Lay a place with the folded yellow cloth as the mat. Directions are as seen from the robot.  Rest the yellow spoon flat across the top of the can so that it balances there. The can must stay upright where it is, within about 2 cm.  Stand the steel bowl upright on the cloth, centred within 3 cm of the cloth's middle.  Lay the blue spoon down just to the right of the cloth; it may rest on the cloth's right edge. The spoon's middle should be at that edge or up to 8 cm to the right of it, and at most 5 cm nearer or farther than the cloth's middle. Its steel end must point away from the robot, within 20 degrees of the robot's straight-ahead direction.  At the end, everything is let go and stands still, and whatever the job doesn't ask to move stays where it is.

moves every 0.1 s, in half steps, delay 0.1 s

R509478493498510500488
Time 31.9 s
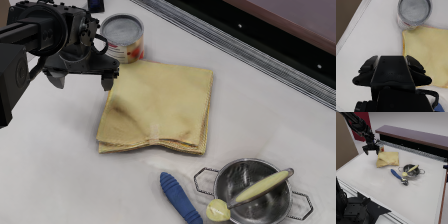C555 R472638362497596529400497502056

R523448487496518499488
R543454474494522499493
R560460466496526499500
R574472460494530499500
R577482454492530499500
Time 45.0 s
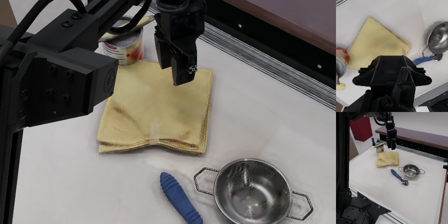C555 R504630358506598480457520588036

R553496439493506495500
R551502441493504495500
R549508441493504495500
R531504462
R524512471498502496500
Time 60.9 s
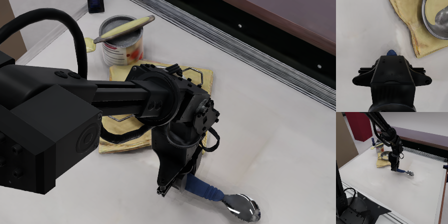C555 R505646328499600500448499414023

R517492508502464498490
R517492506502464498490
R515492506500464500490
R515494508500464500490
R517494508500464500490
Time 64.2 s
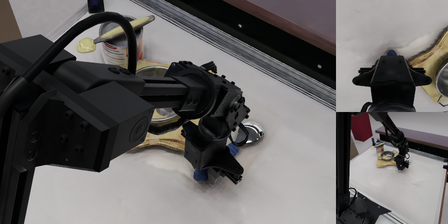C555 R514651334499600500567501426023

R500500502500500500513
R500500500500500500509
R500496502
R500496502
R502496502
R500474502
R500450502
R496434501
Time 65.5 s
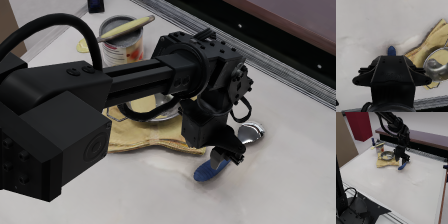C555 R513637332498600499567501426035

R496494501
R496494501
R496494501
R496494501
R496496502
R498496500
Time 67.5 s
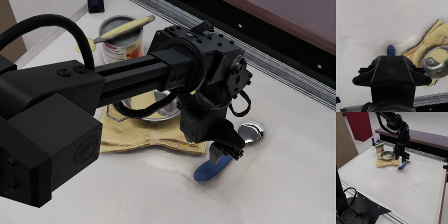C555 R513634332499600500567501426035

done
